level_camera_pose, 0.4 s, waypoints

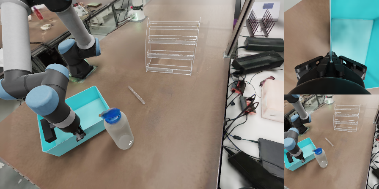R -332 560 275, -6 99 9, -54 -11 83, 3. Camera 661, -8 76 65, 99 11 0
R417640319494599509446489583003

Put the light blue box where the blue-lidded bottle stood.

R417644319494599510446489583000
